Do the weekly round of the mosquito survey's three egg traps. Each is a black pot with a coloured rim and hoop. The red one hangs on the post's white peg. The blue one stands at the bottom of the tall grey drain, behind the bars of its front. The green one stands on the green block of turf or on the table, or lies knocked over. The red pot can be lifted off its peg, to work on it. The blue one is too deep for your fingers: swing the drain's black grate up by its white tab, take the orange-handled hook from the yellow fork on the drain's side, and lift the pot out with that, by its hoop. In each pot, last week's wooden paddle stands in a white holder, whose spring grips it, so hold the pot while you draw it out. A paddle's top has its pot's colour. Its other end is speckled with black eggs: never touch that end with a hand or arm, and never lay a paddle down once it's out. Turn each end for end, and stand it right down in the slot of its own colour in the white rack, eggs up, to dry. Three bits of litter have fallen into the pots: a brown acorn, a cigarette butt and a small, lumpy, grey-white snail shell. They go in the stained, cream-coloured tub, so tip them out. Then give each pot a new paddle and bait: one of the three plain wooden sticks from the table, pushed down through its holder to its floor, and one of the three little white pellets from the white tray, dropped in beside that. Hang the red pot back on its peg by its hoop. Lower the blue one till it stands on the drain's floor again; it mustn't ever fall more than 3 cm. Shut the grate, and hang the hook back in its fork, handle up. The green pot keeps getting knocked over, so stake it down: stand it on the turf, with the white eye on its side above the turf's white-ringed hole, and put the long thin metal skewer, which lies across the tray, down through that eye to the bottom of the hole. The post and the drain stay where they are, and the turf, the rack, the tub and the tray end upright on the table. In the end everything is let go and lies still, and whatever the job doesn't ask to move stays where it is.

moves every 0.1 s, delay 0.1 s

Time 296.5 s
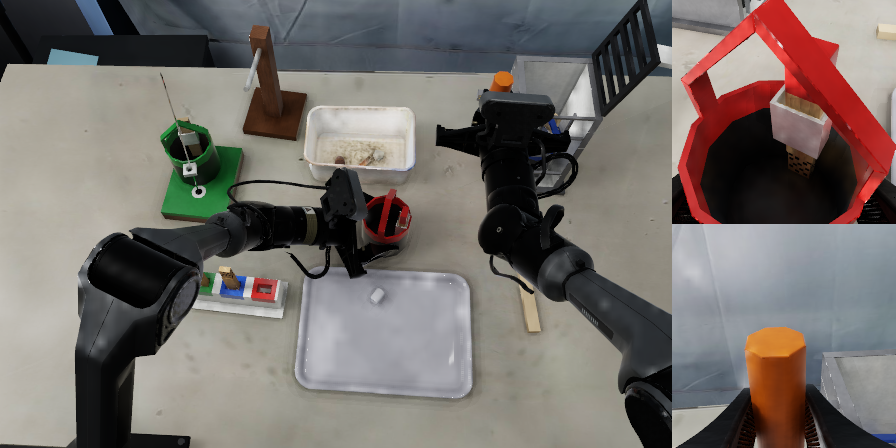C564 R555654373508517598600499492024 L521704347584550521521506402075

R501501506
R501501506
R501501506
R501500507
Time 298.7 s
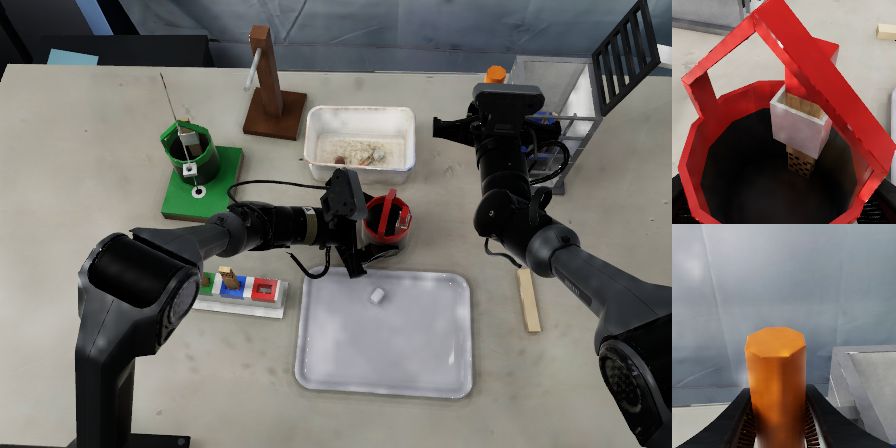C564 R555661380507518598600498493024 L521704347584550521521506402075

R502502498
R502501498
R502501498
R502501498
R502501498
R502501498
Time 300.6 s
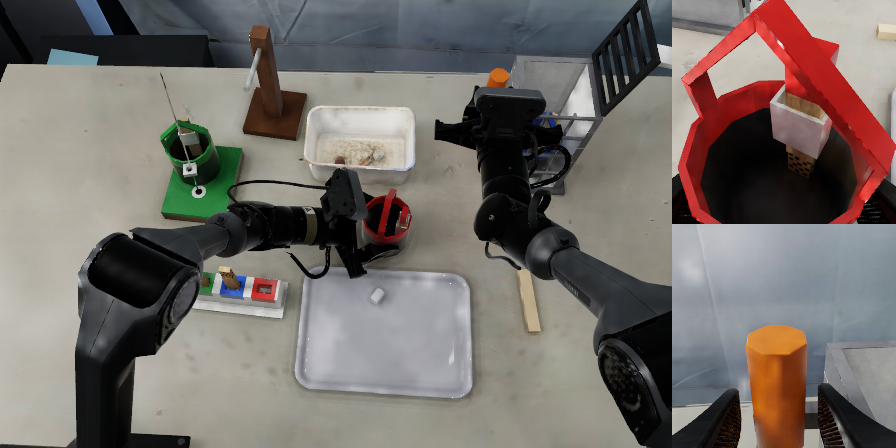C564 R556661379508517598600498492041 L521704347584550521521506402075

hold
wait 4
R499495486
R498490471
R496491465495496498489
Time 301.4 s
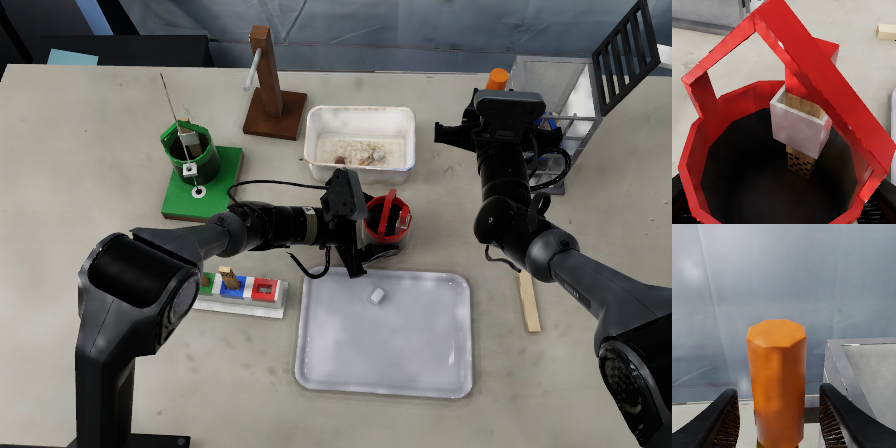C564 R555661376508518598600498492042 L521704347584550521521506402075

R495494466492493496489
R491507472485486492494
R488521475479481490500
R488531473474476486500
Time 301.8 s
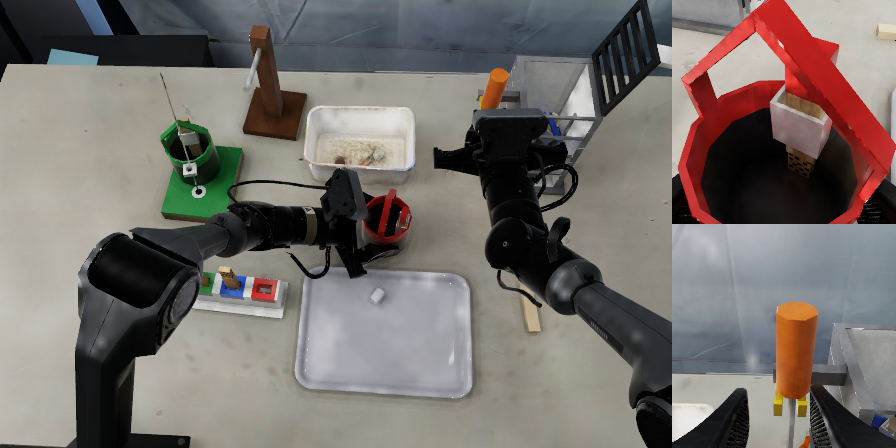C564 R552661367497530595600492505032 L521704347584550521521506402075

R490536469471472483500
R490538464471468482500
R490536462471465483500
R487527465476464487500
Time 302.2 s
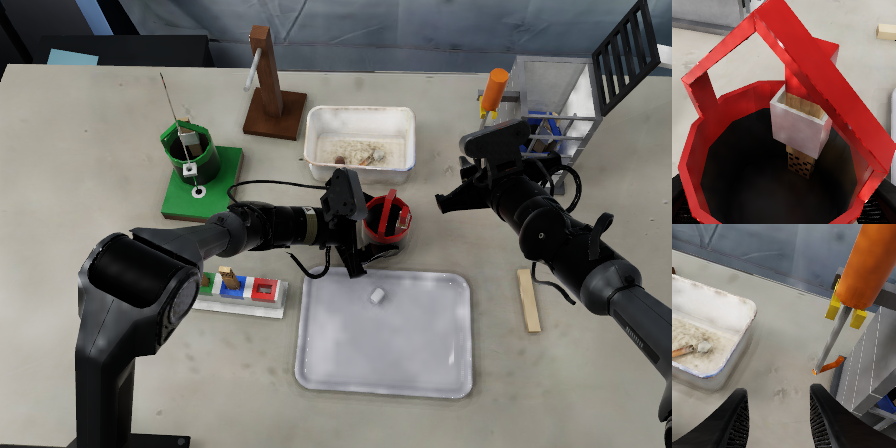C564 R548675356477562575589482542032 L521704347584550521521506402075

R485521468479465492500
R483516474484466496500
R482513478486468500500
R481506483490470504500
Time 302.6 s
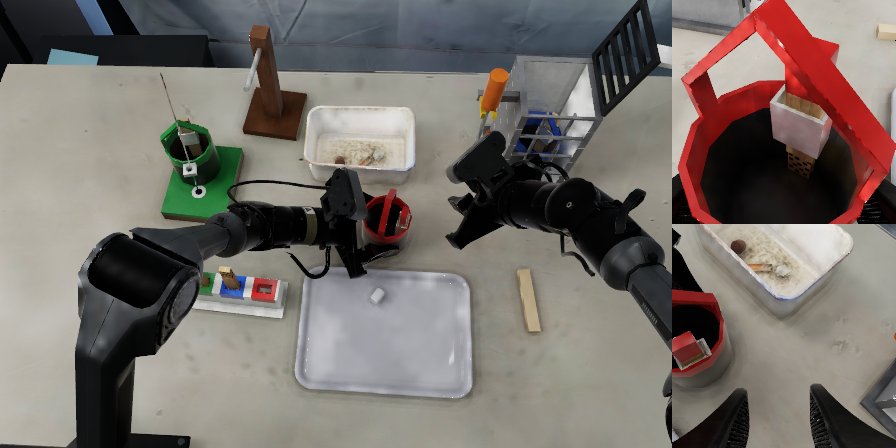C564 R543682348459577548566489575032 L521704347584550521521506402075

R480501486493471507500
R480497489496473509500
R480494491498474511500
R478498495500479511500
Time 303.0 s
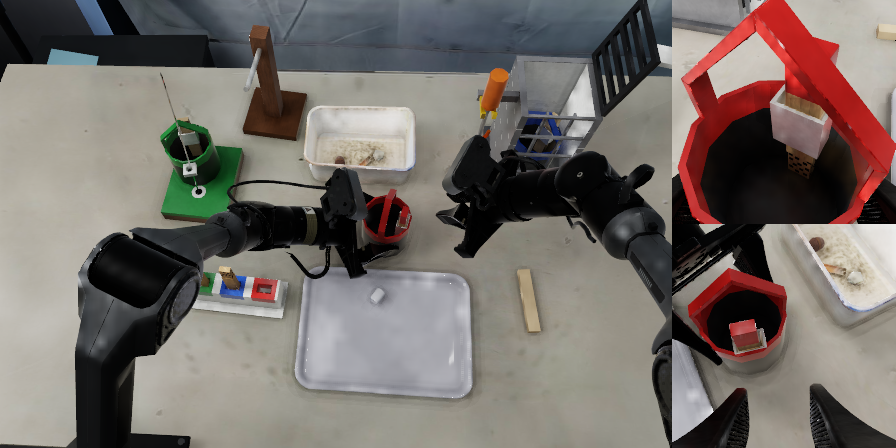C564 R536683345442576529541497591032 L521704347584550521521506402075

R475502498501483510500
R476507501501489507500
R477509501500494505500
R482504500499496504500
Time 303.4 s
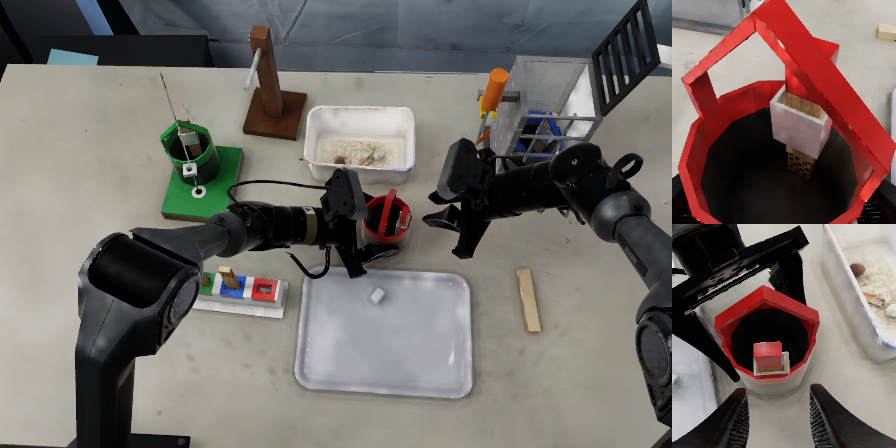C564 R530687346435573521529499596032 L521704347584550521521506402075

R489498501500498504500
R493495501501499503500
R495494501501500503500
R496494501
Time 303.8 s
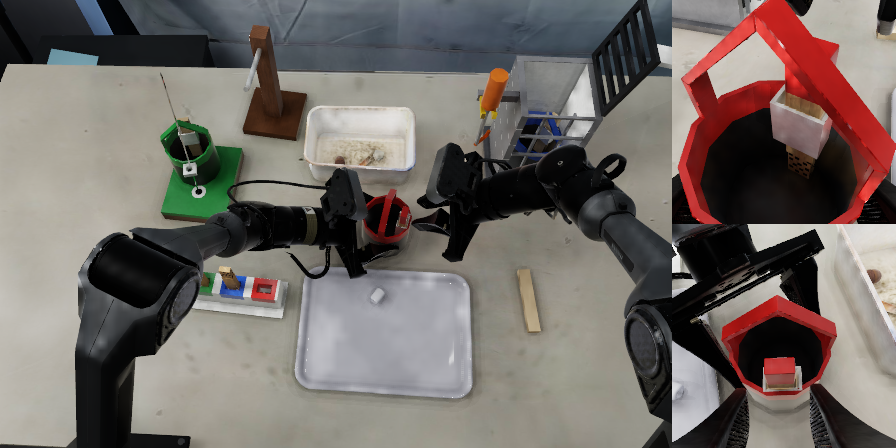C564 R528688346434572520528499596032 L521704347584550521521506402075

R496494501
R496494500
R496494500
R496494500
R496494500
R497495500
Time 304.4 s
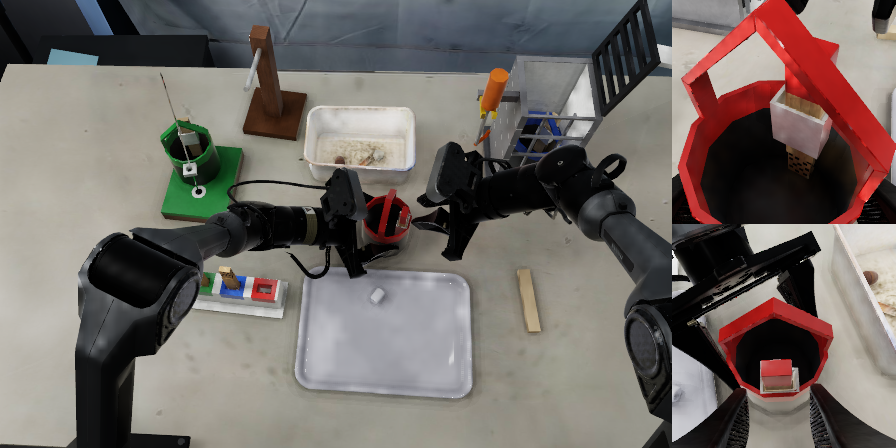C564 R528688346433571521529499596032 L521704347584550521521506402075

R498496499
R498497499
R498497499
R498497498
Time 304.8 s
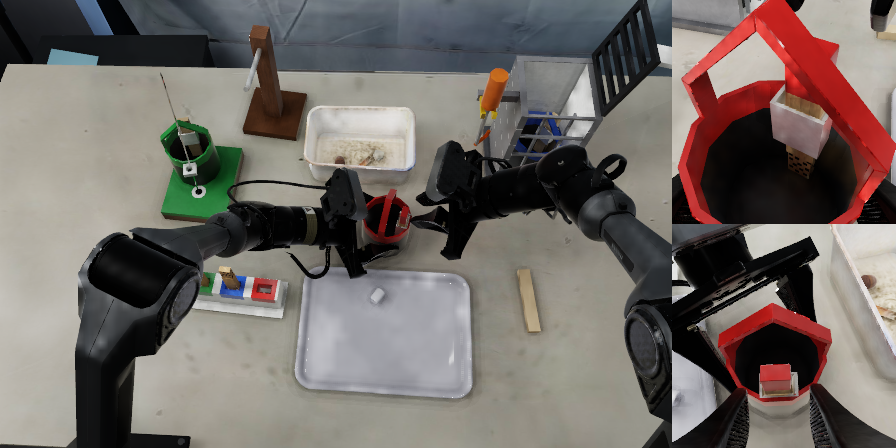C564 R528687346433571521529499596032 L521704347584550521521506402075

R498497498
R499497499
R499498499
R498497498
R498497498
R498497498
R499498499
R496501500
R493504501
R492506501
R492508502
R495507503
R496507504
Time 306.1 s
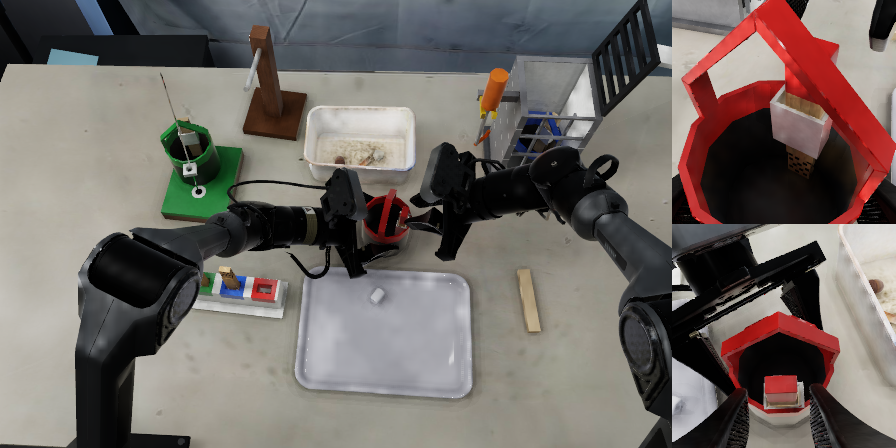C564 R525689346432570520528500596032 L521704347584550521521506402075

R495507504
R496506504
R496506503
R495506504
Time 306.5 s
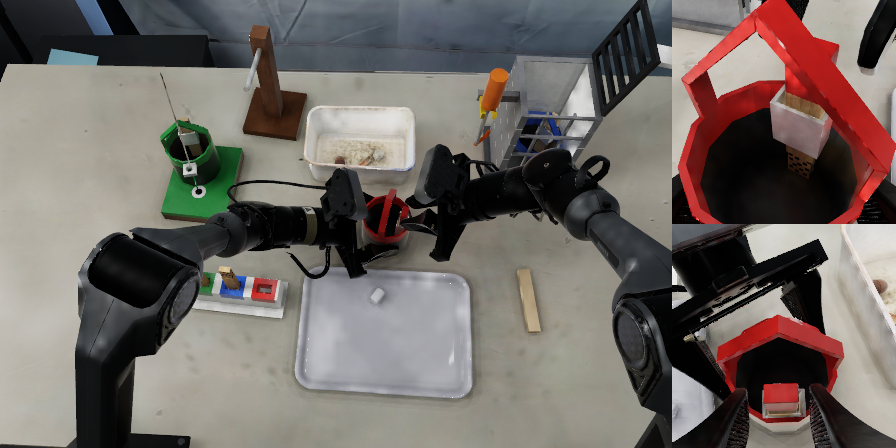C564 R524690347432570520528500596032 L521704347584550521521506402075

R496506503
R498504503
R500503503
R500502502
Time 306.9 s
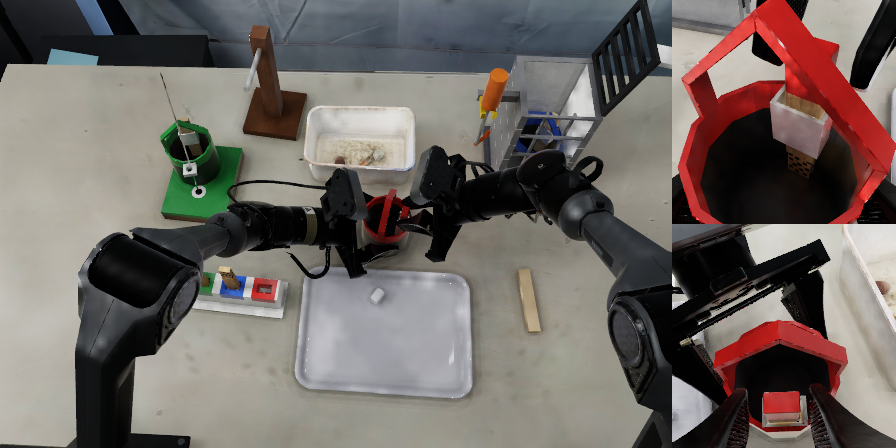C564 R523692347432570520528499596032 L521704347584550521521506402075

R500502502
R500502502
R500502502
R501502502
R501502502
R500502502
R500502502
R500502502
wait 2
R500500501500500500469
R500500500500500500469
R500500500500500501483
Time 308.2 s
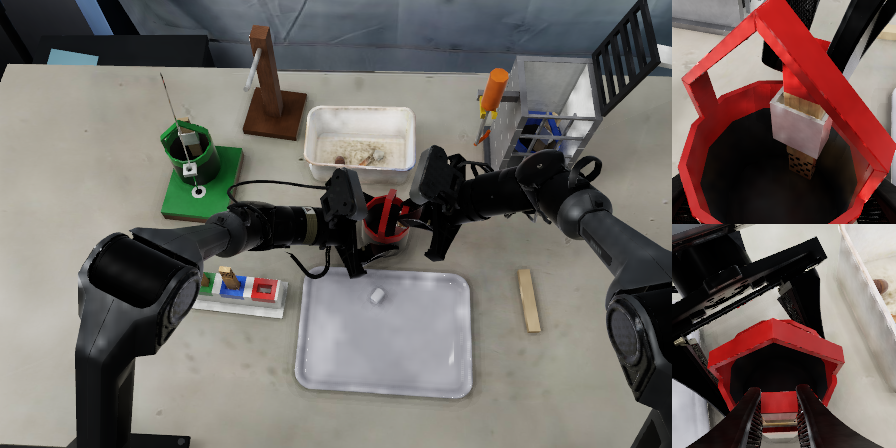C564 R523692348432570520528499596017 L521704347584550521521506402075

R500500500500500500484
R500500500499500500484
hold
R500491500
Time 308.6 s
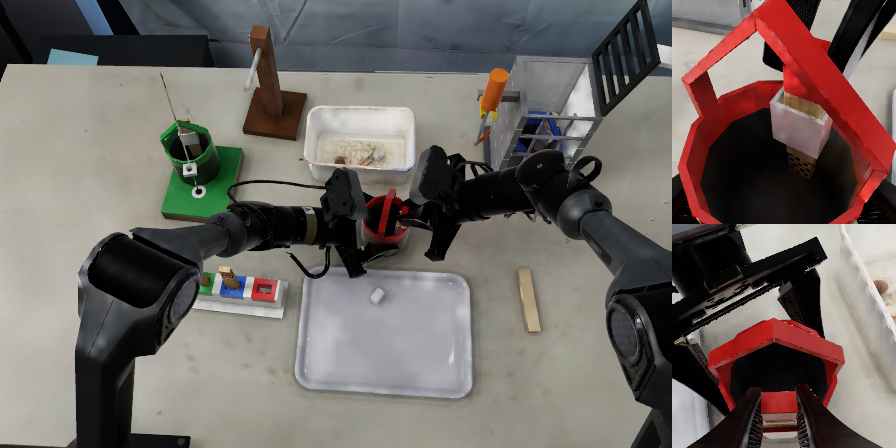C564 R523692348432570521528499596017 L520704347584550521521506403075

R500482499
R500474498
R500467498
R500462497
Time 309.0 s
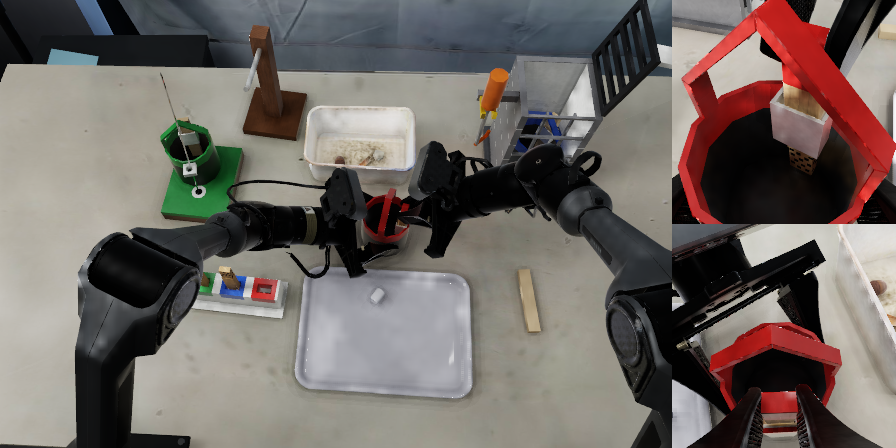C564 R523689348433571519528501596017 L520704347584550521522506403075

R500461498
R501461498
R501462498
R502464498502500501490
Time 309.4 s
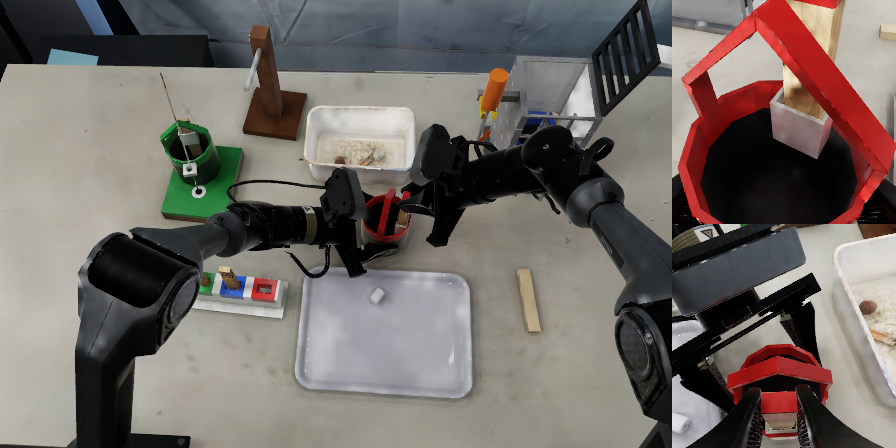C564 R522679348432571519528501596018 L520704347584550522522506403075

R502467498
R503478498
R503487497
R503494496
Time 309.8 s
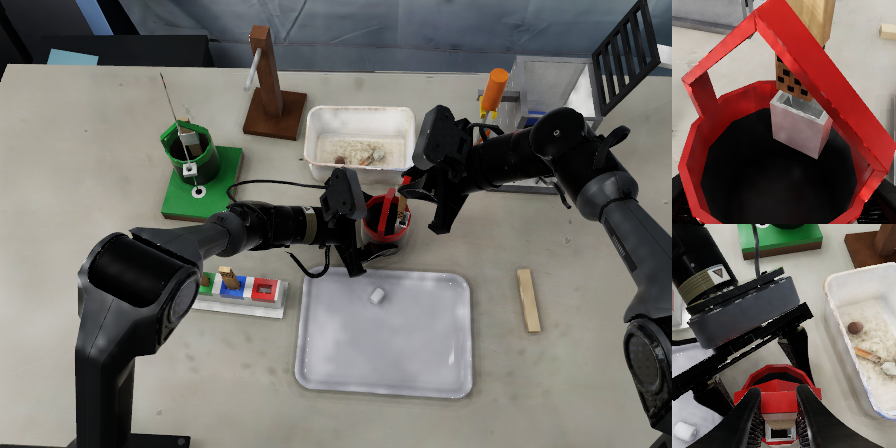C564 R522671349431570521528499596018 L520704347584550522522506403075

R504496497
R504497497
R504496497
R504496497
R504496497
R504496497
R504496497
R504497498
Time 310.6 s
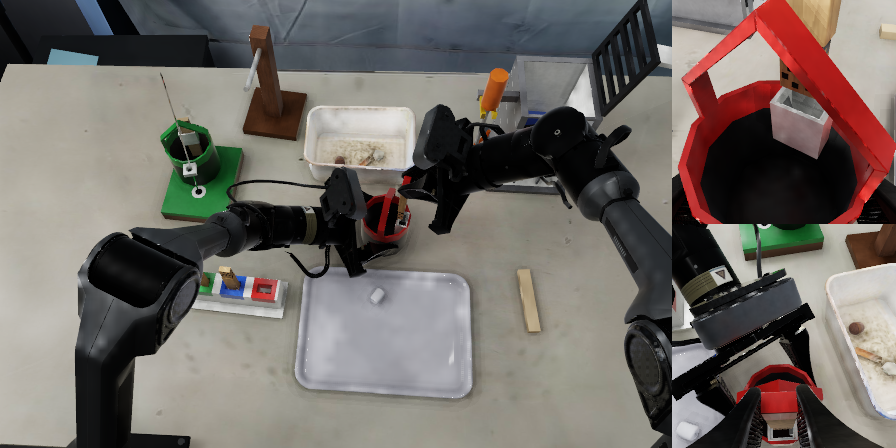C564 R522671348432570521528499596018 L520704347584550522522506403075

R502498499
hold
hold
hold
R507493498498502502490 L500499499500500500526
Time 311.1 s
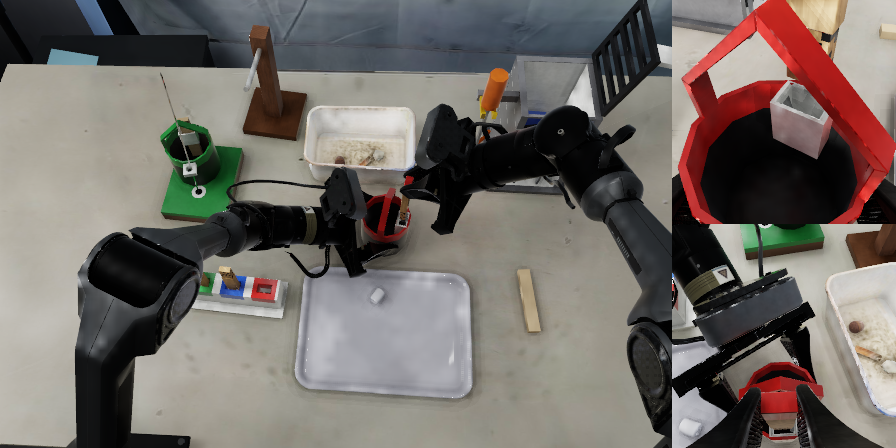C564 R522671348432570521528499596018 L520704347584550522522506403075

R514487497496505504490 L500499499500500500526
R514480497490512511490 L500499500500500500519
R511476498485518517490 L500497501
R507472500479523523490 L488488497
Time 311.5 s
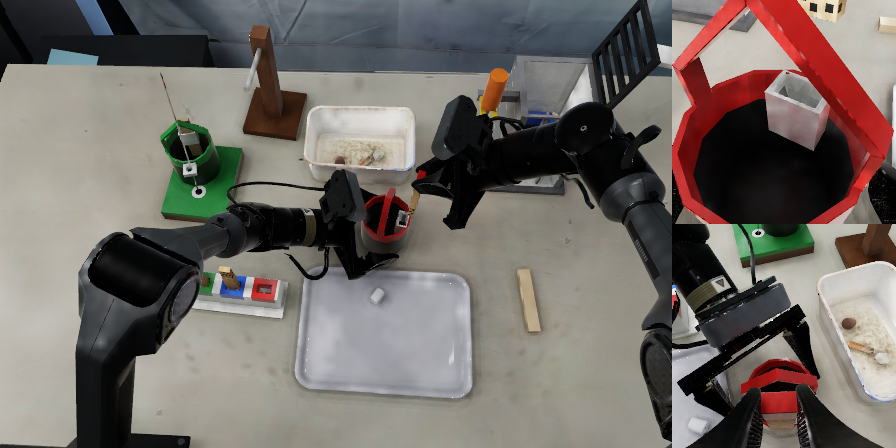C564 R527665348428566524538508592018 L520705347583552521521505402098

R507469503476526527490 L475480493
R507468507476526527490 L468467487498498495460
R507470509478525526490 L469455485495495490460
R505471514479524524490 L478444479487490480473
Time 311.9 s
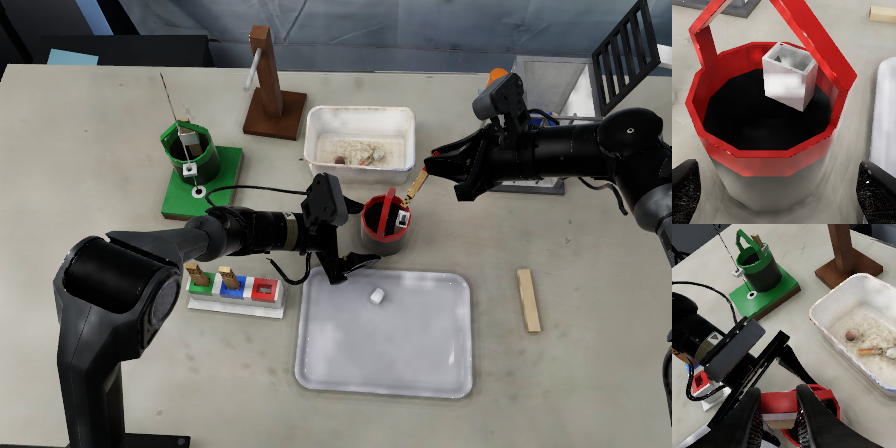C564 R530655349420550533556542572018 L510701343583552521524501403066

R505472519479524524490 L486438475480486472492
R503471529477528524490 L489433475476483467500
R503469538476531525490 L489430479475481464500
R499467545476532526490 L488432486477481465500
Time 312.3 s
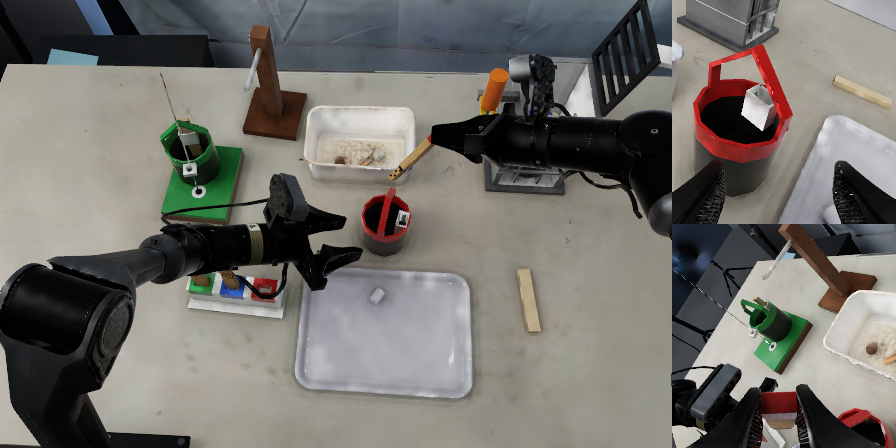C564 R531646356420538546557571541018 L505684334591534525536467413058

R494466548477531526490 L488435491480482466500
R491471543479526524490 L488440499484483468500
R491478539482522522490 L487443504487483469500
R493485530486517518490 L487444512490483471500
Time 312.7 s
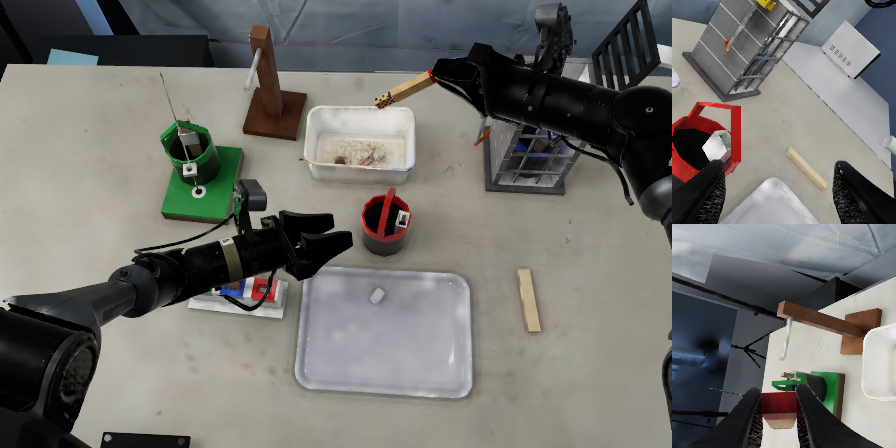C564 R530636367427530561545588511018 L501670332592515536537439430058

R494490524490513514490 L487445516491483472500
R496496515494508508490 L489443525493482471500
R497500509497505504490 L490440531493480469500
R498503506499502502490 L492438540492479467500
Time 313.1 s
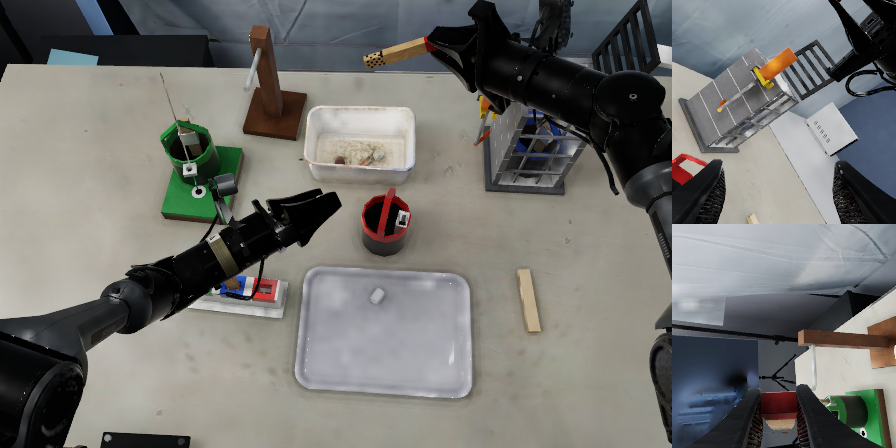C564 R529632373431526568532595496018 L497655340583495556529419450058

R498504505 L494437546492478467500
R498504504 L500444544490480468500
R498504504 L504453539488482469500
R498504504 L511466532485486471500
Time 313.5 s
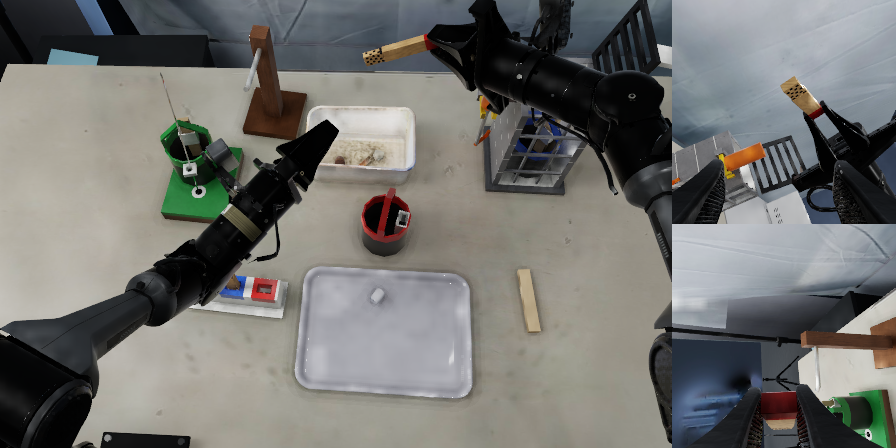C564 R529631373431526568531595496018 L498640354563480575511407466058

R498505504 L516474527483489473500
R497504504 L524480520481492473500
R497504504 L530483514480495473500
R498505504 L531487510482498475500
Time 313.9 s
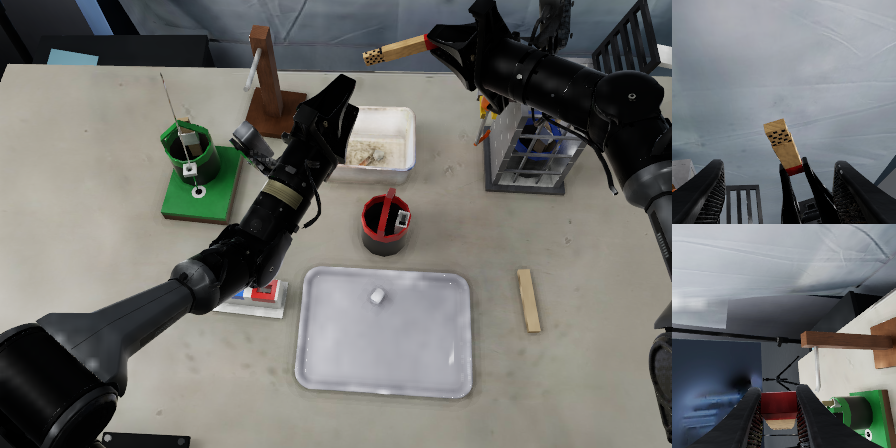C564 R529631373431526568531595496018 L504636361551482584491402485058

R498505504 L530490508484499479500
R498504504 L521490511491500486500
R498504504 L515488515496500492500
R498505504 L507488512500500496500
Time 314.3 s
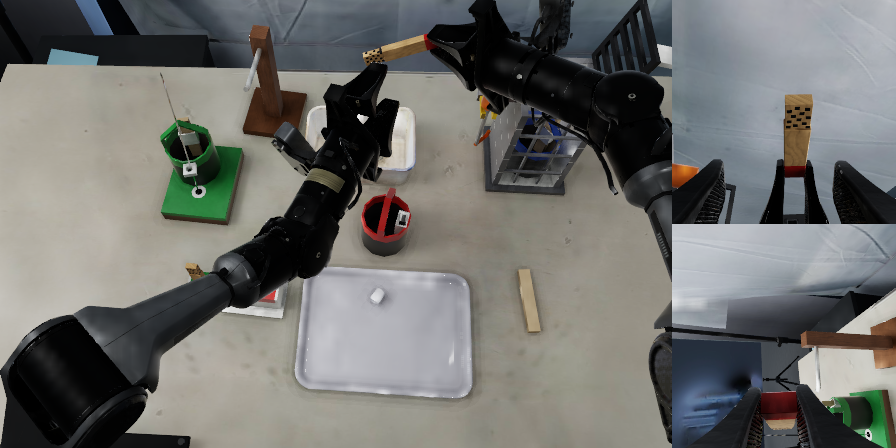C564 R529631373431526568531595496018 L515636364548489587473404503058

R498505504 L501488507501499497500
R498504504 L497489503501498497500
R498504504 L496488502501498497500
R498505504 L497488502502499497500
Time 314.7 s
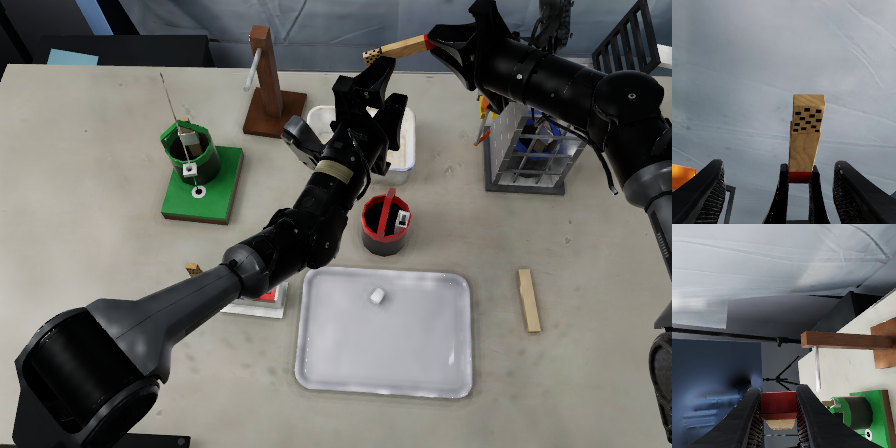C564 R529631373431526568531595496018 L516636366547490588472404504058

R498504504 L498488501502499498500
R498504504 L498488501502499498500
R498505504 L498487501503499498500
R498505504 L498488501503499498500
R498505504 L498487501503499498500
R498504504 L497487501503499498500
R497504504 L497486500503499498500
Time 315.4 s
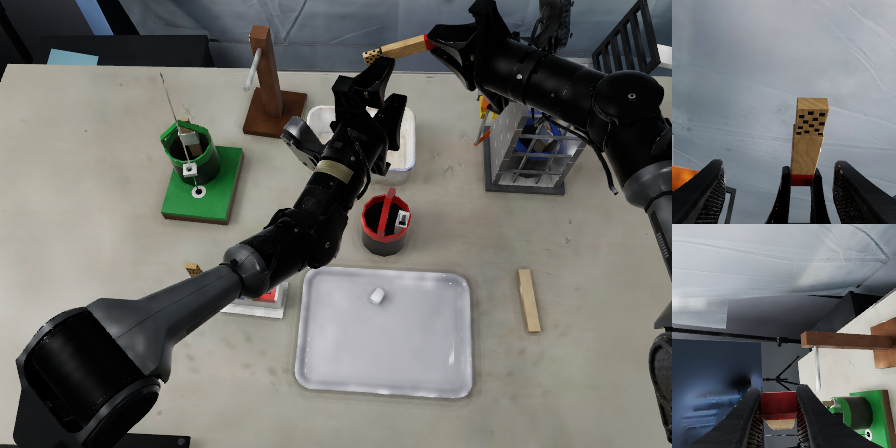C564 R529632374431526568531595496018 L516636366547490588472404504058

R498503503 L497486501503499498500
R499502503 L497486501503499498500
R499502503 L497486500503499498500
R499502503 L497487501503499498500
R499502503 L497486501503499498500
R499502503 L497486501503499498500
R499502503 L497486500503499498500
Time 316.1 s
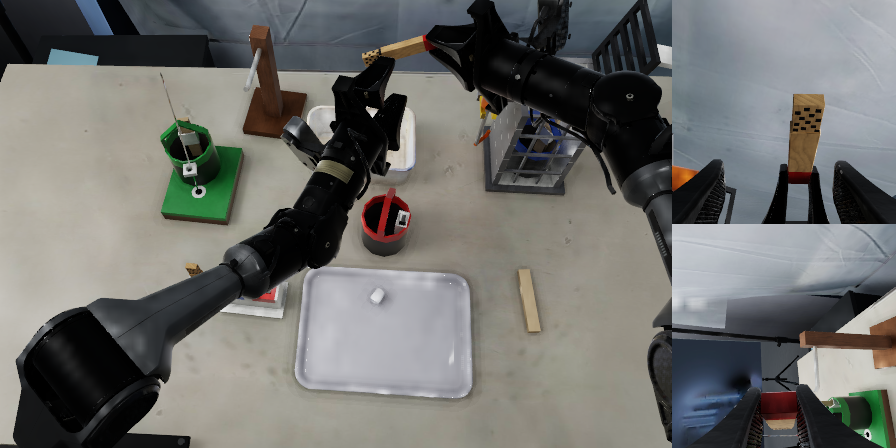C564 R528632374431526568531595496018 L516636366547490588472404504058

R499502502 L497486500503499498500
L498487501503499498500
L497487501503499498500
L497486500503499498500
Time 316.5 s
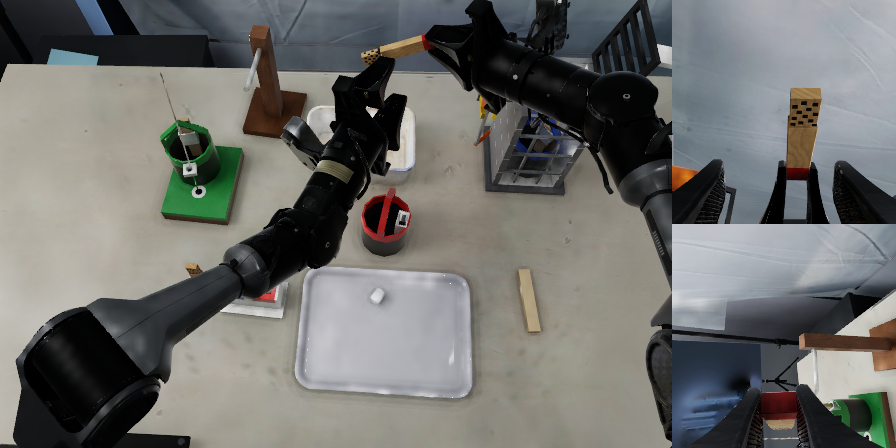C564 R528632374432526568532595496018 L516636366547490588472404504058

L497486500503499498500
L501485510503499498500
L506484519503500498500
L506484522503500498500
L506485519503500499500
L505485516503499498500
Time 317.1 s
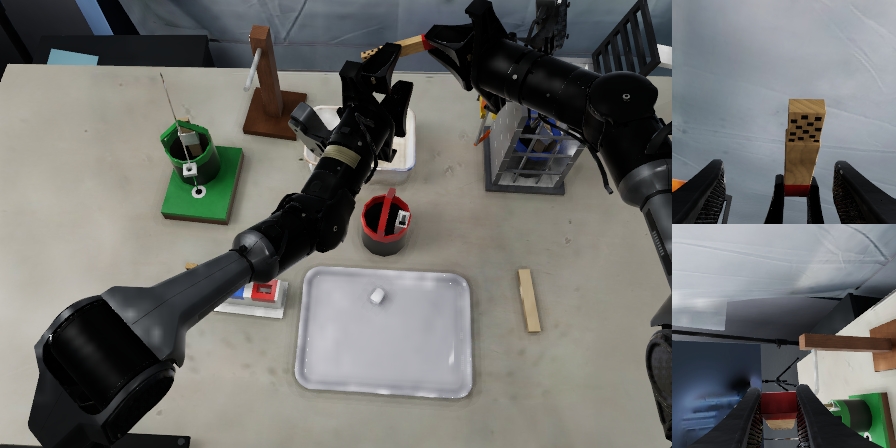C564 R528632374432526568532595496018 L519635372547490587472404504058

L505485515503499498500
L502486510503499499500
L498487506
L496487503
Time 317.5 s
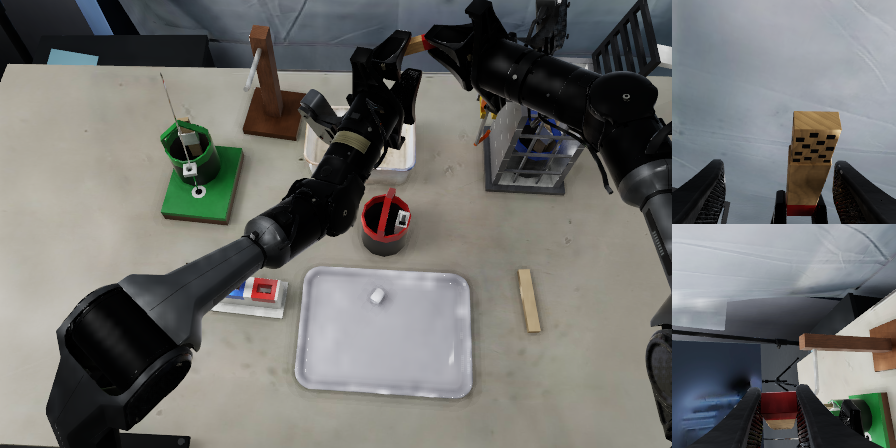C564 R528632374432526568532595496018 L521635375548489587472404504058

L496487502502499498500
L496487502502499498500
L497487501502499498500
L497486501503499498500
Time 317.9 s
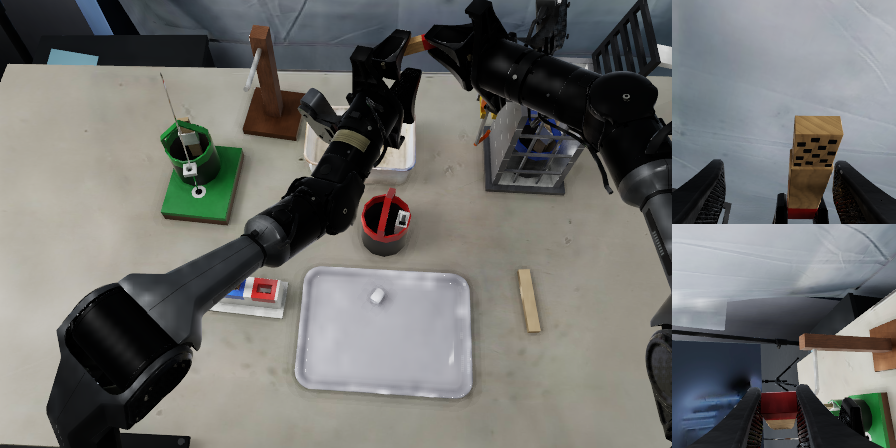C564 R528632374432526568532595496018 L521635375548490587472404504058

L497486501503499498500
L496486501503499498500
L496486501503499498500
L497486501503499498500
L497486501503499498500
L497486501503499498500
L495487497503499498500
L493487493503499498500
L491489489503499498500
L491488486503499498500
L491486485503499497500
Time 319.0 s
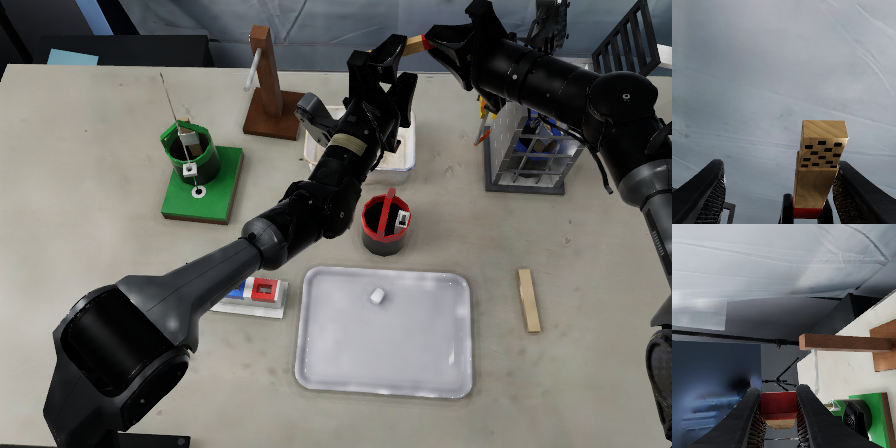C564 R528632374432526568532595496018 L519637374547491588473404504058

L492485484503500497500
L492486483503500497500
L492487483503500497500
L493487484503500497500
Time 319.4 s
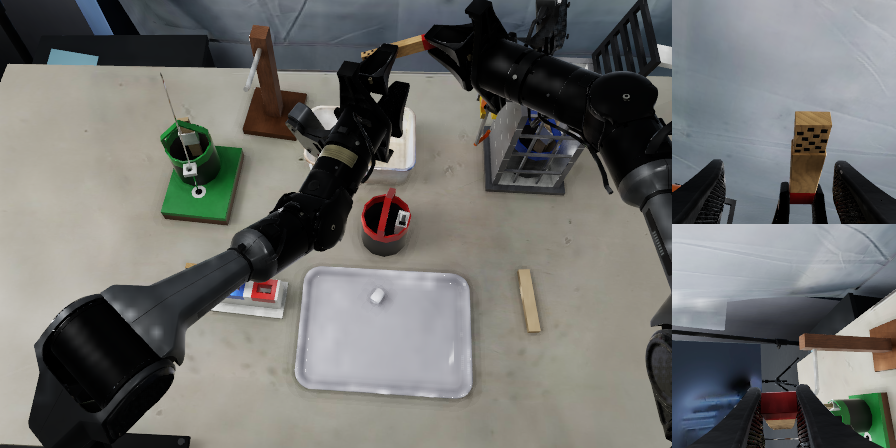C564 R528632374432526568532595496018 L517637370547491588473404504058

L493487484503500497500
L495486488503500497500
L497485492503500498500
L498485495503500498500
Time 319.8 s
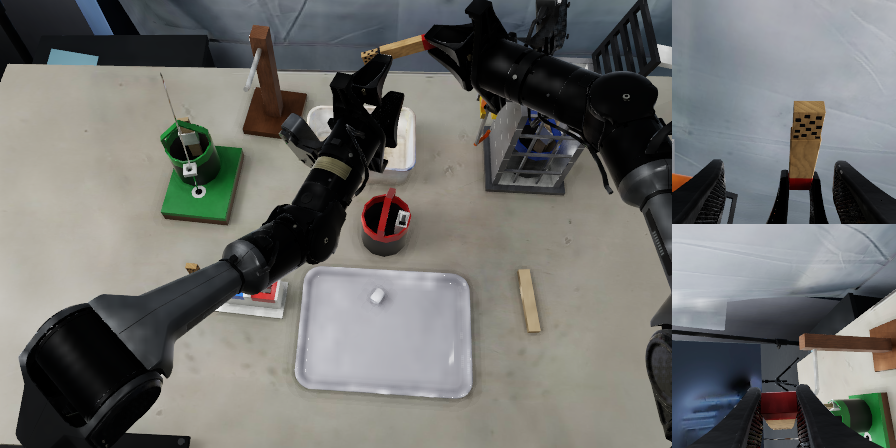C564 R528632374432526568532595496018 L515637367547491588472404504058

L498486495503500498500
L498486495503500498500
L498487495503500498500
L498487496503500498500
L499486496503500498500
L499486496503500498500
L499486496503500498500
L499486496503500498500
L499486496503500498500
L499488496503500498500
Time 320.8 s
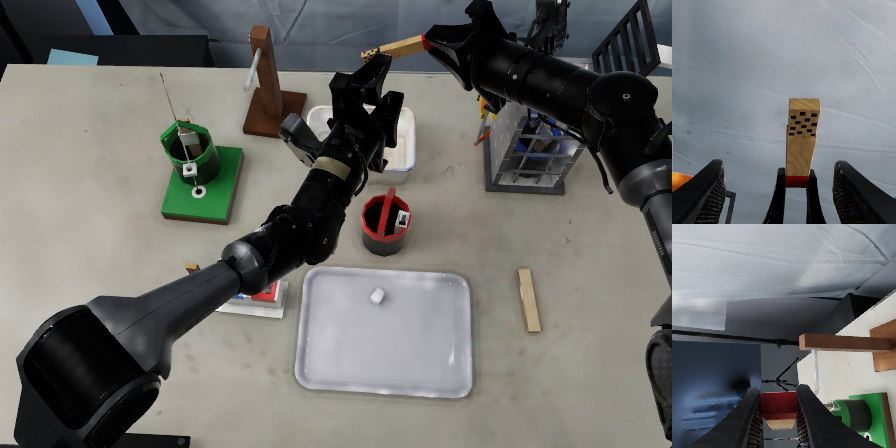C564 R528632374432526568532595496018 L515636367547490588472404504058

L499491497
L499495499
L499498499
L499498500
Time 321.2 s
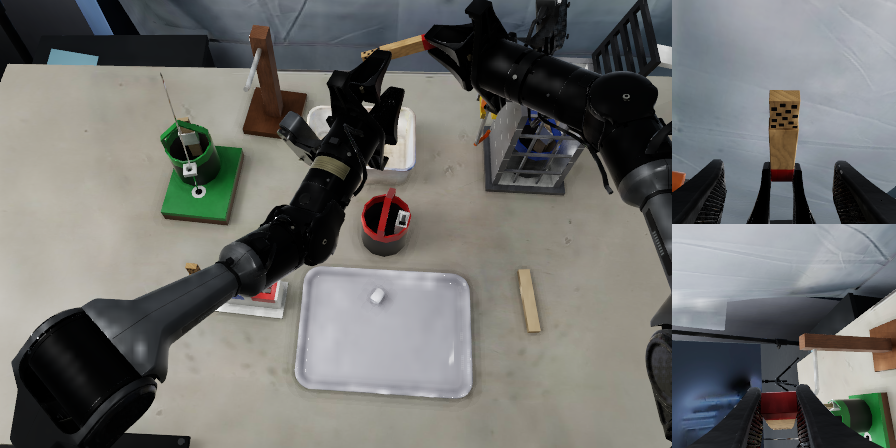C564 R528632374432526568532595496018 L515634366547488587471404502058

hold
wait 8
L505498509
L510496518
L513497522
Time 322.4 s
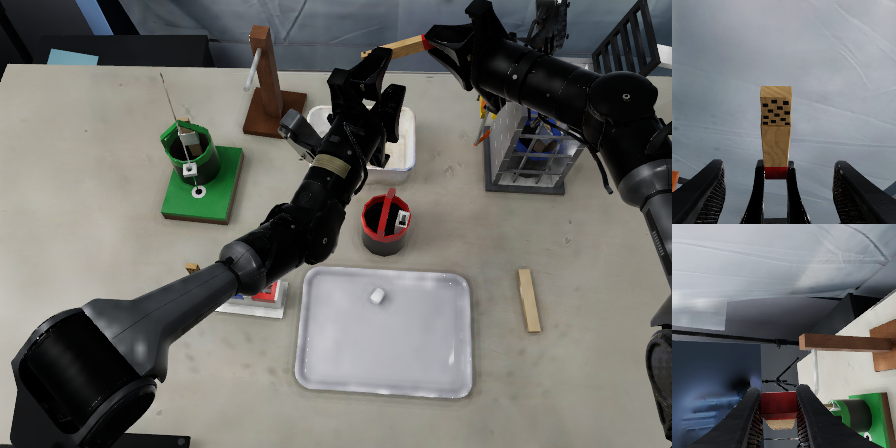C564 R528632374432526568532595496018 L517630368547485587469405500058

L511504523
L509508521498500502500
L508509520498500502500
L506509515498500502500
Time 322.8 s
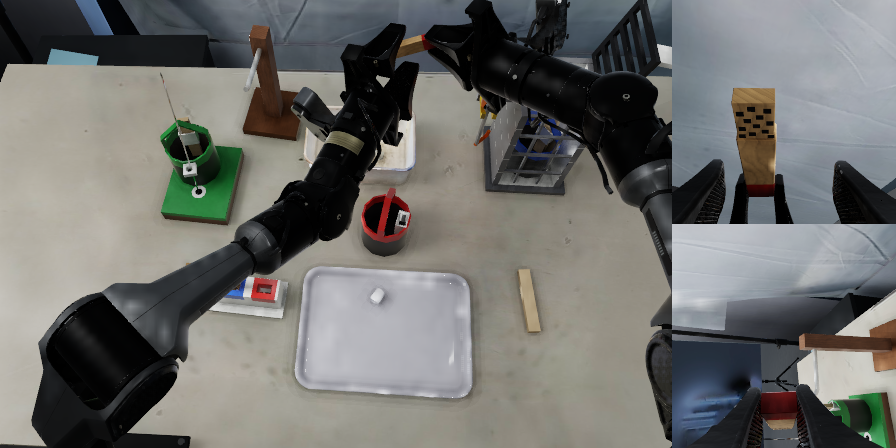C564 R528632374432526568532595496018 L520629374547484587468405500058

L504509509498500502500
L502509505498500502500
L502509504498500503500
L502509504498500503500
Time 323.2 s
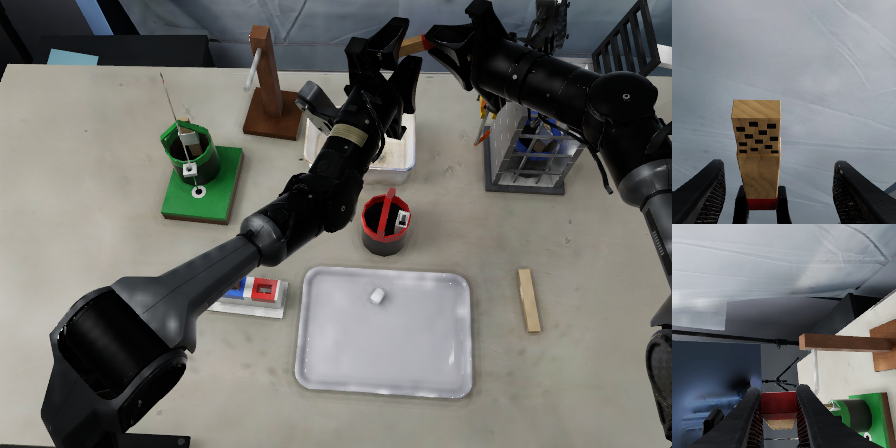C564 R528632374432526568532595496018 L521629375547484587468405500058

L501509504498500502500
L501508504
L501508504
L501508504
L501508504
L501508505
L501507504
